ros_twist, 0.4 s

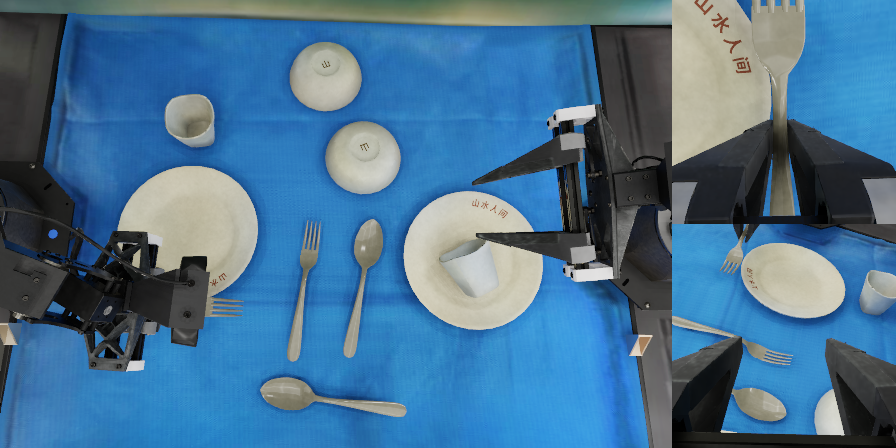R -18 -150 260, -5 95 -30, 97 12 23, 45. L -100 219 75, -1 -16 -99, -100 5 0, 6. Camera -137 6 678, 24 -2 -97, 1 -100 2

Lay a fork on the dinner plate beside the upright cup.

right_twist: {linear: {x: -0.006, y: 0.022, z: -0.035}, angular: {x: -0.26, y: -0.20, z: 0.10}}
right_gripper: {position: 0.038}
left_twist: {linear: {x: 0.114, y: 0.012, z: 0.001}, angular: {x: 0.06, y: -0.01, z: 0.04}}
left_gripper: {position: 0.000}
